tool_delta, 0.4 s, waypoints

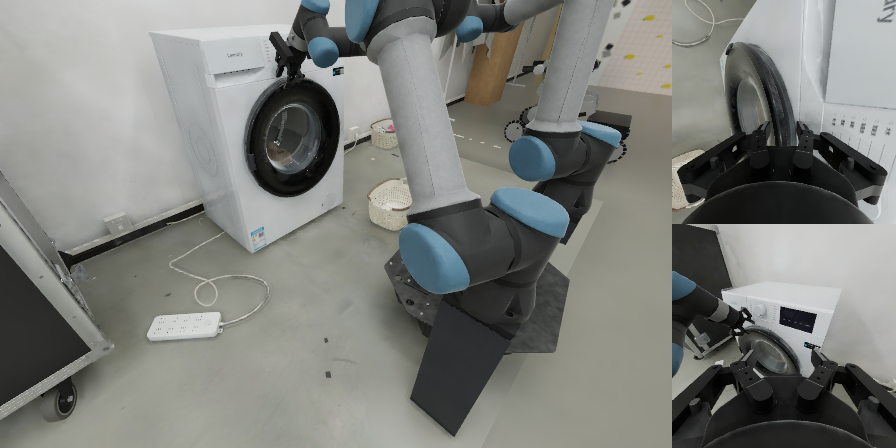R 166 75 1251, -89 41 22, 25 1 97, 85. L -185 225 1162, -46 76 46, -54 -65 53, 43. Camera 948, 0 60 80, 100 0 0

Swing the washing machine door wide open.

R500500499501500500501 L501498503500500500499
